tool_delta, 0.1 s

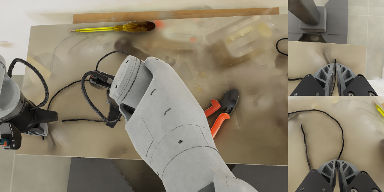R -233 854 217, -45 88 19, 41 1 91, 3. L -411 851 140, 0 98 -21, -100 0 0, 2. Camera 867, -19 95 24, 98 20 0

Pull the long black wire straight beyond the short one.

R481516488506500486497 L481503495492500536498
